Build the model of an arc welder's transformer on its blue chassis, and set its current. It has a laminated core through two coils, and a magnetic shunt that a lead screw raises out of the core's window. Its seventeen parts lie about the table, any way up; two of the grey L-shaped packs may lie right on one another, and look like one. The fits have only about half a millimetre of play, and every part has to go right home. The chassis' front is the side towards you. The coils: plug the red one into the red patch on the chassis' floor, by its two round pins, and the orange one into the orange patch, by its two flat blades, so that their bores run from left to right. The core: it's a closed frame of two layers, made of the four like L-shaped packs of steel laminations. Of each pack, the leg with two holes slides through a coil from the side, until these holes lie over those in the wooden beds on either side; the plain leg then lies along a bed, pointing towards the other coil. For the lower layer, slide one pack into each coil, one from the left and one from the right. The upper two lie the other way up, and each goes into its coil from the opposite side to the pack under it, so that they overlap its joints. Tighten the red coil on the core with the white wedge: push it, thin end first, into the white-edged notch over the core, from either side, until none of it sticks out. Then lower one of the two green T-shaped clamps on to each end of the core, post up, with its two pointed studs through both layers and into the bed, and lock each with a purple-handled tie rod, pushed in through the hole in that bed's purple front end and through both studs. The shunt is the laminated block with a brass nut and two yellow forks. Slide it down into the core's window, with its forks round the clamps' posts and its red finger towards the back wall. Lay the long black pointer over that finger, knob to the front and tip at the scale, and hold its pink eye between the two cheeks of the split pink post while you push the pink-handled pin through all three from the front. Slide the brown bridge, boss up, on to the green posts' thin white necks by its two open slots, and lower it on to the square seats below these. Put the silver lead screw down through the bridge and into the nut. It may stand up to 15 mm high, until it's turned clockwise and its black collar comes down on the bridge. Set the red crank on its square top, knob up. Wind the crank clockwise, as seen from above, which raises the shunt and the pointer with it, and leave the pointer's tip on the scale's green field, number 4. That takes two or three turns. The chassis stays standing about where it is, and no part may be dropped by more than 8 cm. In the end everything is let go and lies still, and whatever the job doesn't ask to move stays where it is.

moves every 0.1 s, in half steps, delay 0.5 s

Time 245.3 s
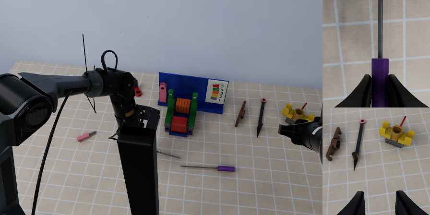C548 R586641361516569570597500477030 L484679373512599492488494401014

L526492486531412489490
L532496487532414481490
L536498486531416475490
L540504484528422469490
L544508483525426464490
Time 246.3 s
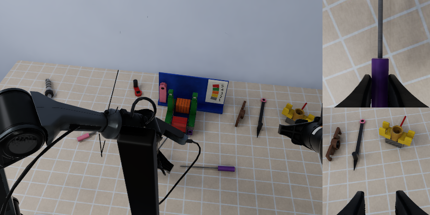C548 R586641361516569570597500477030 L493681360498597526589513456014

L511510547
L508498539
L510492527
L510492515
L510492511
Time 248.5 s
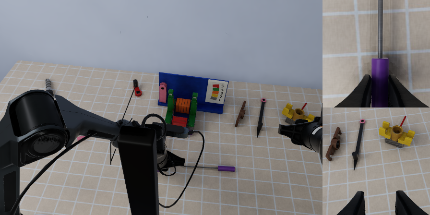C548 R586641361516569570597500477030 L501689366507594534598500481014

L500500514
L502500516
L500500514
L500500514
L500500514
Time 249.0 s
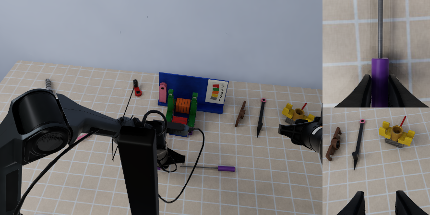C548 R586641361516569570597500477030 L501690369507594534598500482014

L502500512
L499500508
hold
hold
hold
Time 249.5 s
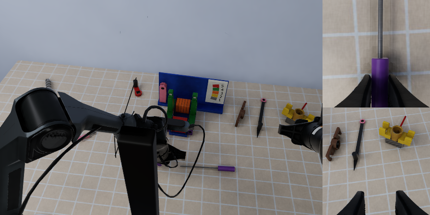C548 R586641361516569570597500477030 L502690372507594534598499482014

hold
L501500506
L502500512
L500500516
L500500512
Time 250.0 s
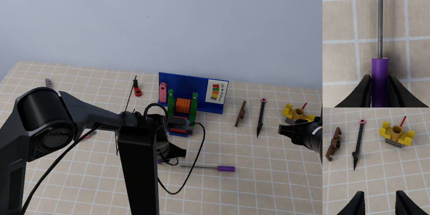C548 R586641361516569570597500477030 L502690373507594534598500482014

L502500512
L502500514
L502500516
L502500514
L502500514
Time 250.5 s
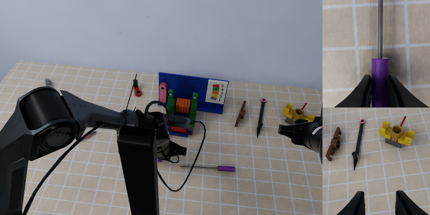C548 R586641361516569570597500477030 L502690375506594534598500482014

L502500514
L502500516
L502500512
L502500512
L500500514
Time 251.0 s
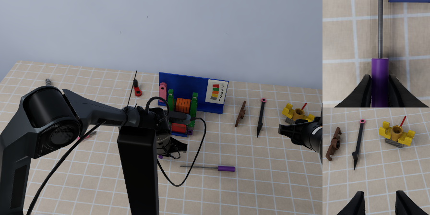C548 R586641361516569570597500477030 L503690378506594534598500482014

L502500516
L502500512
L502500512
L502500514
L502500516502500500490
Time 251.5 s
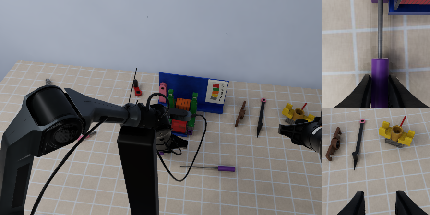C548 R586641361516569570597500477030 L503690381506594534598500482014

L502500512
L502500512
L502500516
L503498518
L502498514
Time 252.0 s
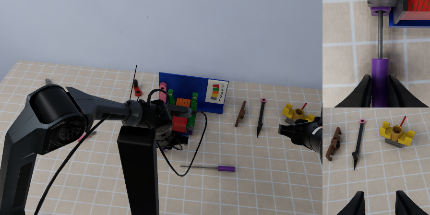C548 R586641361516569570597500477030 L504690384506594534598500482014

L502498514
L502498516
L503498518
L502498514
L502498514
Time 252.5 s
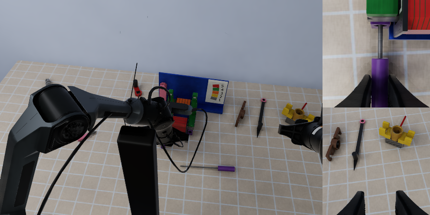C548 R586641361516569570597500477030 L504690387506594534598501481014

L502498516
L505498517
L504498514
L502498514
L502498514
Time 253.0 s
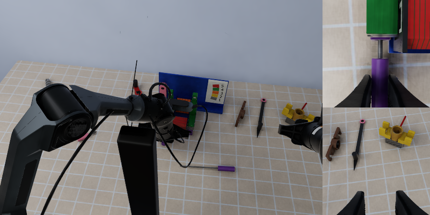C548 R586641361516569570597500477030 L505690390506594534598500481014

L505496517
L504496514
L504496512
L504498512
L504498512
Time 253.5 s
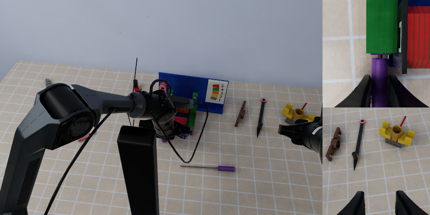C548 R586641361516569570597500477030 L505690393506594534598501482014

L504498512
L503498510
L503498510
L503498510
L503498510
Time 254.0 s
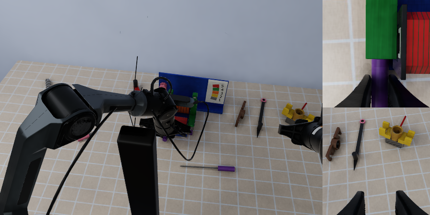C548 R586641361516569570597500477030 L506690393505594533598501482014

R494502503487486492505 L503500506502500498514
R487506508475470484505 L500500500500500500514
R474520512462446473500 L500500500500500500511
R462532514453430469500 L499502494
R451542511453416469500 L498478488
R445548510453408473500 L497454482
R440550507458402478500 L487426484
R436550506461398484500 L478404487500500498500
R434554502466396489500 L447390496503500495500
R431556498471394494500 L416386505505500493500
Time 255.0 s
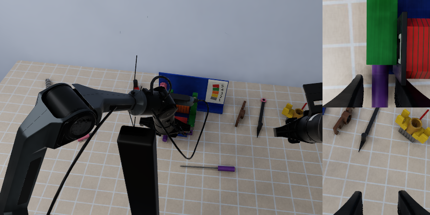C548 R582644364508582557598484509034 L506689394505594533598501482027

R426566493476396502500 L385392505507500493500
R423572487477396508500 L371404501507500493500
R433580482481420511500 L363416492511500492500
R442586476485444510500 L362424487515500492500
R459576482491470507500 L361434477521500493500
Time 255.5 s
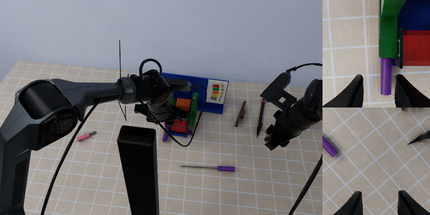C548 R571655366489595529565485575034 L502672395508593536598499481027

R470568488497488505500 L362440470525500492500
R486540498 L360452459530498495500
R492520499 L361460450532496499500
R495508497 L374476444533494503500
R497506494 L388490442533494505500
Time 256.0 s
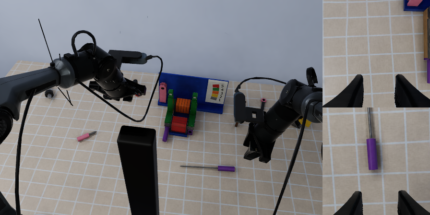C548 R558671364473596504513499599034 L474651397514588545598494482027

R499506492 L418506450527494506500
R499504492 L441516460521494507500
R497504496 L470516476510496502500
R498502498 L488510486
L501506492
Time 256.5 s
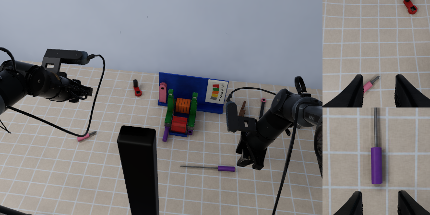C548 R555677364472596504509499600034 L444641389513576564599496485027

L505506493
L505508493
L503508491
L503506493
L503504495
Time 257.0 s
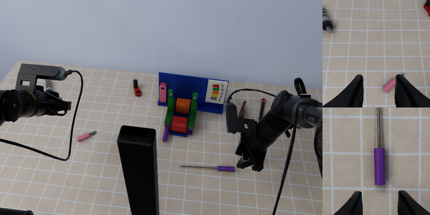C548 R555677363472596503510500600034 L434642384508569572599502488027

hold
hold
hold
hold
hold
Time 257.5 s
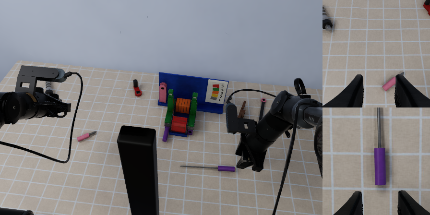C548 R555677363472596503510500600034 L434643383508569572599501488027

hold
R494518501
R488536504
R484550504
R484554504500498500500
R486546504
R488538504
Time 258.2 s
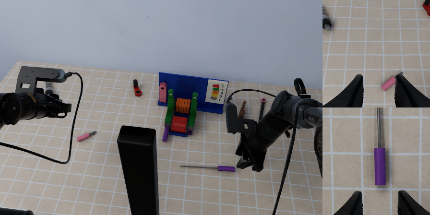C548 R555678363472596503510500600034 L434643383508569572599501488027

R490532503
R490530503
R494520501
R498510500
R500504498
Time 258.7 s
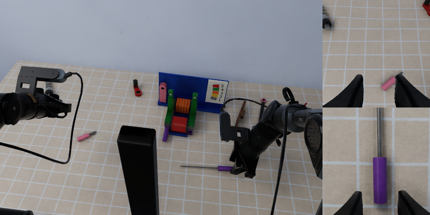C548 R552687364472596503509500600034 L434643383508569572599500488027

hold
hold
hold
R500502500498500500472
R500502500498500500472
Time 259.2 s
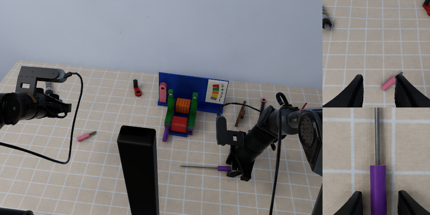C548 R551691364472596503509499600034 L434643383508569572599500488027

R500500500500500500486
R500500502500500500493
R500500502500500500493
R500500500500500500493
hold
hold
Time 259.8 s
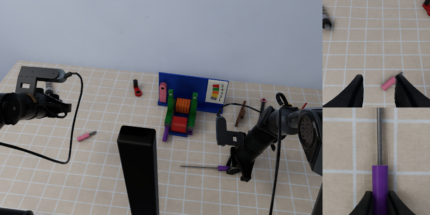C548 R551691364472596503509500600014 L434643383508569572599500488027

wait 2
R500474500
R500446498
R487426494493514497490
R473416484487526492490
R462434473479546485490
R460452466477558479490
R462468465482570476490
R465476469488574474490
R466482477496576474490
R467484481502578475490
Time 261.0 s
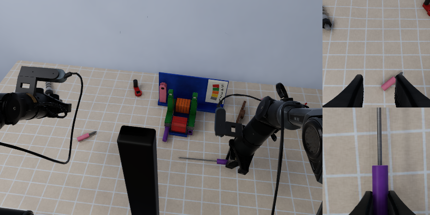C548 R548682364474597502518503598014 L434643383508569572599500488027

R465484485511578480490
R464486489518578483490
R461488494525578488490
R461492496527578492490
R455494499532576499490
